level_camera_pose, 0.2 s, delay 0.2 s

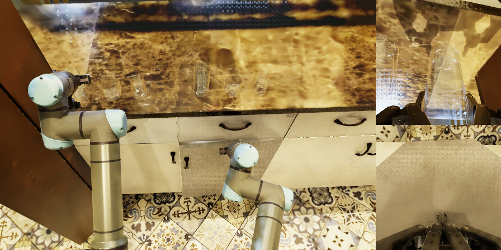R 184 1116 561, -2 86 51, -100 1 -4, 0. L -398 769 657, -16 69 70, -98 -1 -21, 59. Camera 860, 0 85 52, 100 1 0
R546779390498586551400501496000 L401692414484569570402499479059

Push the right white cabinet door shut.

R545779391498585553400501496000 L401693415484569570402500479019
